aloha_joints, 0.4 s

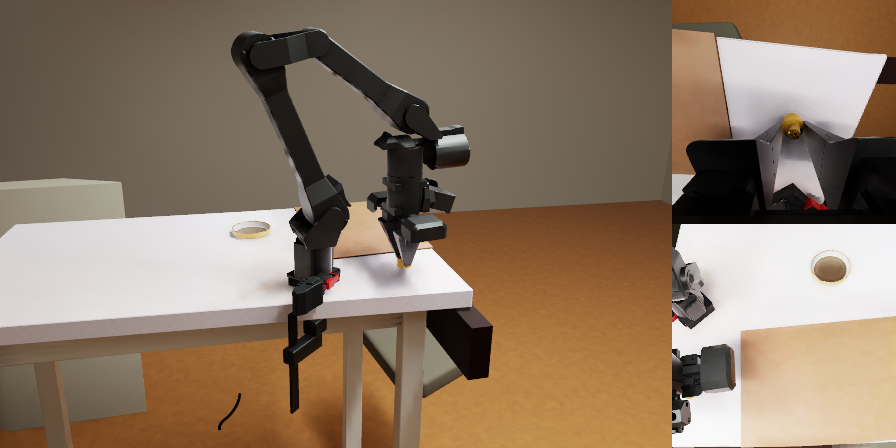R joints -36 67 31 -52 0 0, 127 -93 27, 2 -1 -100, -59 -81 0, 20. Camera -785 -574 447, 78 53 -33, 56 -83 0
[-0.635, 1.174, 0.544, -0.910, -0.004, -0.001, 0.23]

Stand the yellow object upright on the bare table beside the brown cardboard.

[-0.634, 1.193, 0.518, -0.868, -0.004, 0.004, 0.12]
